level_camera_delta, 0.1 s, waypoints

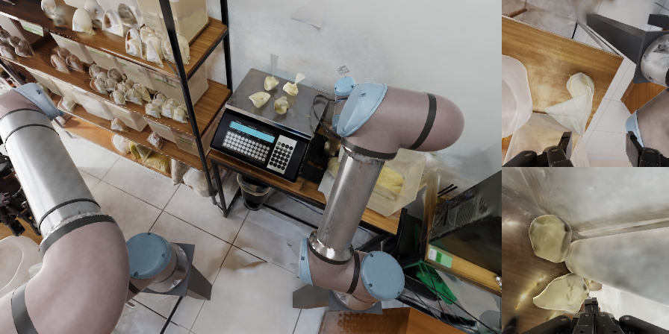R 487 961 696, 48 88 -1, 88 -48 1, 0. L -534 685 187, 17 84 -52, 97 -22 -4, 60. Camera 1058, 2 88 48, 100 -2 0

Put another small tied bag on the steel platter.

R501521501500501500500 L500500500500501499501
